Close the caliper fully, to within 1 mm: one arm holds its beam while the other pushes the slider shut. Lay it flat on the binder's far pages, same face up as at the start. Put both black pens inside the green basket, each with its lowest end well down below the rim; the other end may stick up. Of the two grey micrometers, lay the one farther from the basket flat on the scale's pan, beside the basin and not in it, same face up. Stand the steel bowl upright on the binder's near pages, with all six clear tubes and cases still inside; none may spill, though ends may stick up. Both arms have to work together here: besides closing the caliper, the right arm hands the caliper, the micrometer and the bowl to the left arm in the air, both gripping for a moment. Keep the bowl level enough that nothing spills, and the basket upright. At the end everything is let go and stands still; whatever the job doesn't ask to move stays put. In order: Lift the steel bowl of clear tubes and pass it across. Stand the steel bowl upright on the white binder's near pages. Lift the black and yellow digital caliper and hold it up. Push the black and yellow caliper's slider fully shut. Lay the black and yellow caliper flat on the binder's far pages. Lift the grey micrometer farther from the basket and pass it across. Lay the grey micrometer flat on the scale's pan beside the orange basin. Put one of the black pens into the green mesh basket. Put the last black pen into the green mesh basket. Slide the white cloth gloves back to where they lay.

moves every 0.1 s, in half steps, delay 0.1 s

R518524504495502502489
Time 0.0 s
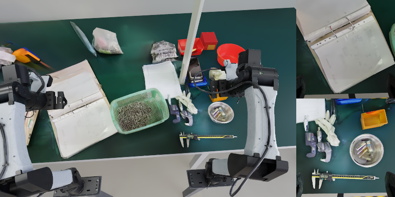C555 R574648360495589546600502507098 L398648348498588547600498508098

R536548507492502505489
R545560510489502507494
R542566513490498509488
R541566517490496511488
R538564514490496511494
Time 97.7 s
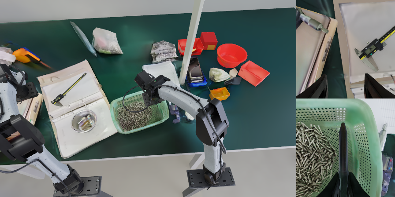C555 R503689378500592539596489526012 L350672376479587545591500541045

R501486504
R501490503
R500494500
R500494500
R501494498
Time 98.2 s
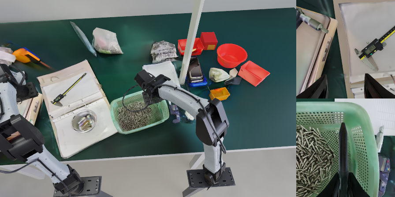C555 R503688379501591541596487525012 L350672376479587545591500541045

R500494500
R500494500
R500494500
R500496500
R501496498
hold
R500496500
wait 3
R500526500
R499556502
R505570498
R512590491491498495500
R511590493493498495500
R513592494491498495500
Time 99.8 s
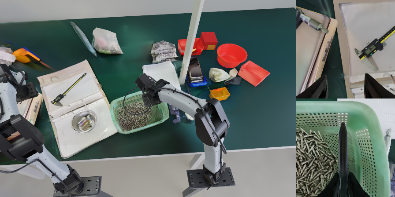C555 R501694380498590544596490526012 L350672376479587545591500541045

R514580490490500492500
R512576490490500492500
R512578491489500494500
R514582490488502491500
R515582488486502491500
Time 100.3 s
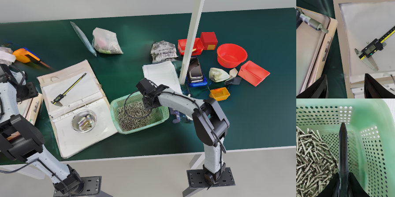C555 R501701380497589546596490526012 L350672376479587545591500541045

R514572490488502491500
R514568490488502491500
R514566490489502494500
R516572491489502494500
R517574489488502491500
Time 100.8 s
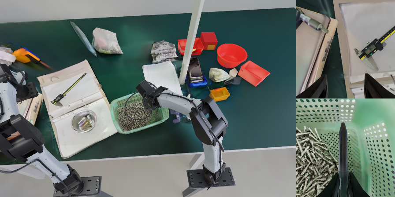C555 R501704381497589545596490526012 L350672376479587545591500541045

R517570487486502491500
R516564486488502491500
R515558488488502493500
R517554489489502494500
R517554489489502494500
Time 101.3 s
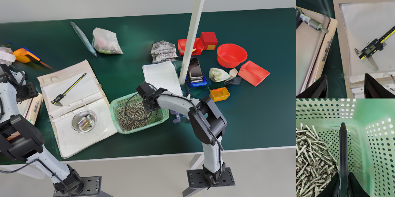C555 R501707380497589545596490527012 L350672376479587545591500541045

R515554488488502493500
R510544489489500494500
R505526493492500497500
R503510497
hold
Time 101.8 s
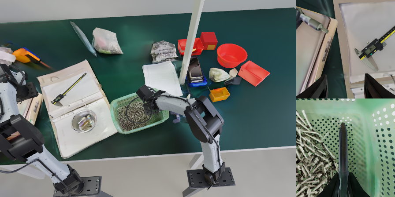C555 R502713379500591541595488527012 L350672376479587545591500541045

hold
hold
R502500501500500500514
R502500501501500498510
hold
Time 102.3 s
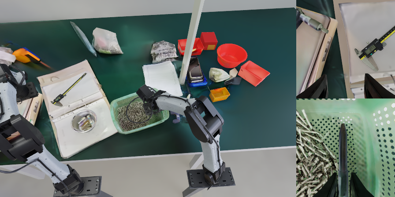C555 R502713379500592540595488527020 L350672376479587545591500541045

hold
hold
hold
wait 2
R502478501
R502456501
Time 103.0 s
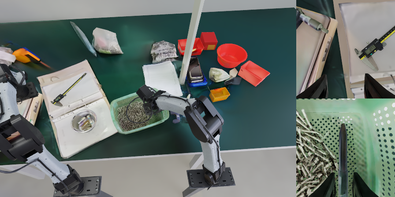C555 R502713379500592540595488527023 L350672376479587545591500541045

R498414506
R486372516510500508500
R494344528516502514500
R507330532518502515500
R534362542521504518500
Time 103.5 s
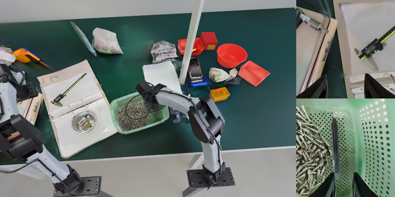C555 R505703377505594534595485528023 L350672376479587545591500541045

R552402549522504521500
R565438543517502519500
R572466530512500515500
R569480527510498514500
R569480527510496514500
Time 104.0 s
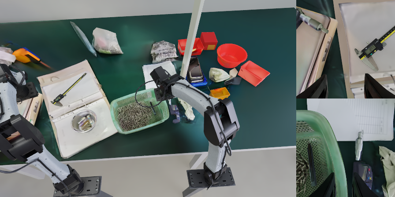C555 R519691387500590544598490520023 L350672376479587545591500541045

R568478529512496515500
R566476528512496515500
R565476526512496515500
R564478528512496515504
R564480530514496516500
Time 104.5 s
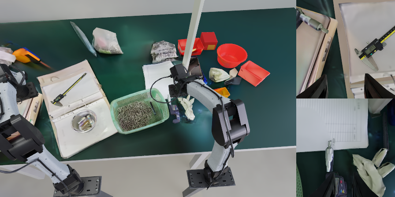C555 R536693394497588548599495515023 L350672376479587545591500541045

R561482531514494514500
R555494531512494513500
R549504530511492510500
R540514530507492509500
R523518519504492508500
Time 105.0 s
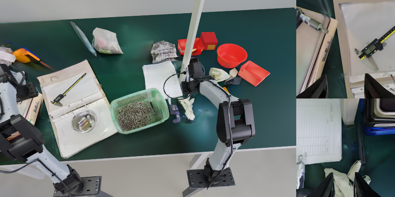C555 R551695402493584554599500512026 L350672376479587545591500541045

R514528514500492506500
R508530513500492506500
R510528514501492504500
R509526512501494504500
R505518508501494504500
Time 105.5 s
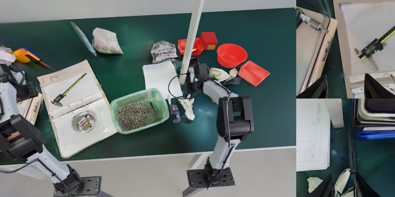C555 R557701406492584554599501513026 L350672376479587545591500541045

R502512507501494504500
R502510507501494504500
R501510509503494503500
R501510509503496503500
R502510507501496504500
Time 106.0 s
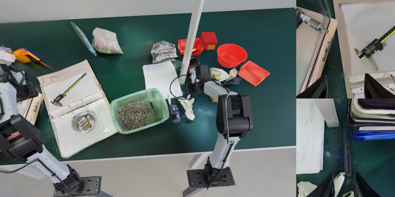C555 R559704408491584554599501514026 L350672376479587545591500541045

R499508504501496504500
R497502503501496504500
R492496504503496503500
R492494504503496503500
R492496504502496505500
R492496504502496505500
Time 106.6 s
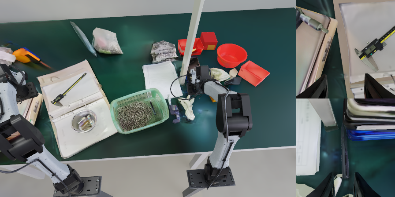C555 R560706408491584554599501514026 L350672376479587545591500541045

R493496502
R496498501
hold
hold
hold
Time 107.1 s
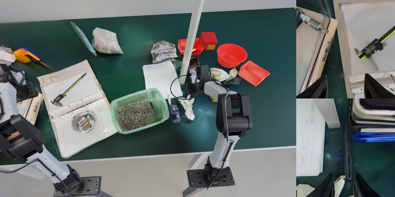C555 R559706408489583554599503516026 L350672376479587545591500541045

hold
R503520514503498497500
R506538525503496497500
R506550524501494496500
R502550518
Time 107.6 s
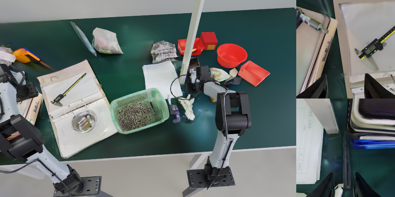C555 R559709411488582556599502517026 L350672376479587545591500541045

R498536518
R495522513
R495516515
R495510519
R494508523
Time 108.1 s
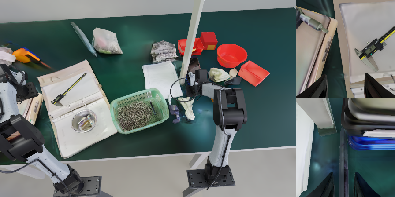C555 R560717413488583555598502518026 L350672376479587545591500541045

R494504523
R492498527
R492498529
R492502527
R492502521
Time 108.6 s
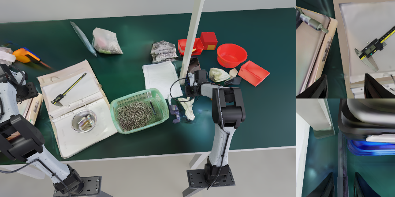C555 R559719415488583555598502518026 L350672376479587545591500541045

R493502514
R493502512
R493502512
R493502512
R494502511
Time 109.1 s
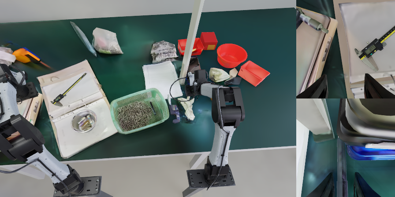C555 R559719416488582556598502518026 L350672376479587545591500541045

R495502507
R499502504
hold
hold
hold
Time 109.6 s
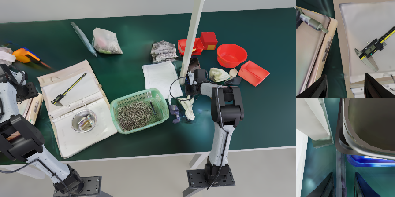C555 R559719418488582556598502518026 L350672376479587545591500541045

hold
R497502497498502499495
R494502498498502499495
R494500498498500499494
R492500497498500499494
R493502495500500500494
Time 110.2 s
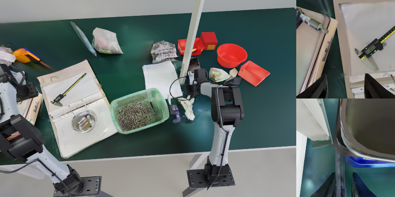C555 R560719418489582556598501518021 L350672376479587545591500541045

R493500495500500500494
R493502495497500501494
R495502496498500499495
R497502497500502500495
R497500497500502500495
